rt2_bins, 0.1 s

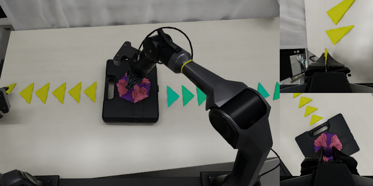R 370 -12 137, 14 27 -95, 88 -48 -1, 26. L 365 488 41, 78 -13 -61, -62 -4 -79, 4. Camera -4 2 762, 44 -5 -90, -3 -100 4

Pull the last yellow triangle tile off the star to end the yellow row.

0 128 129 129 129 128 126 255 128 128 128 128 128 128 255
